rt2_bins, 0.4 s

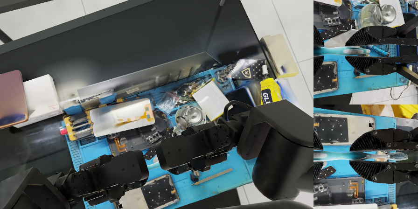R 190 -34 119, -4 48 -87, 100 8 0, 16. L 184 36 132, 4 -53 -85, -100 -8 0, 13. Camera 149 6 946, 20 -5 -98, -24 -97 0

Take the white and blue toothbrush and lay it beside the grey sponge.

0 129 125 135 128 128 129 158 127 134 128 128 128 128 255
